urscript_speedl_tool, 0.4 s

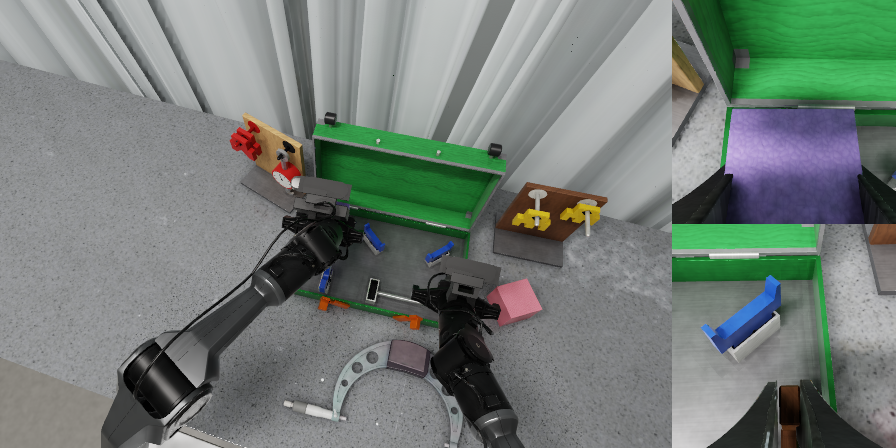R 212 750 261, 18 69 70, 97 0 -24, 10. L -12 738 383, 17 76 62, 97 -3 -23, 55. Camera 807, 0 89 45, 100 0 0

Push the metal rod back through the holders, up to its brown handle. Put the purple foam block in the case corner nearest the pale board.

speedl(in_tool([0.000, -0.003, 0.000, 0.00, 0.00, 0.00]), a=5) # right
rq_move(255) # right
speedl(in_tool([-0.003, -0.004, 0.000, 0.00, -0.01, 0.01]), a=5) # left
rq_move(122) # left
